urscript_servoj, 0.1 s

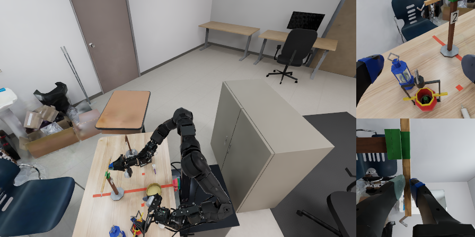R joints 39 19 -69 73 -48 -20 -29, 452 -28 253, 97 23 3, -3 -1 100, 9. L joints 39 -40 -24 111 -27 -26 -10, 273 231 269, 89 -41 -19, -44 -87 -19, 100. Camera 123 560 1116, -10 -74 -66, -99 13 0
servoj([0.6786, 0.3364, -1.2043, 1.2691, -0.8376, -0.3472, -0.5002]) # right
rq_move(231) # right
servoj([0.6838, -0.7048, -0.4108, 1.9352, -0.4771, -0.4451, -0.1817]) # left
rq_move(0) # left

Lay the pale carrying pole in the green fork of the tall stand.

servoj([0.6744, 0.3354, -1.2067, 1.2615, -0.8324, -0.3410, -0.4915]) # right
rq_move(255) # right
servoj([0.6834, -0.7038, -0.4070, 1.9428, -0.4799, -0.4430, -0.1747]) # left
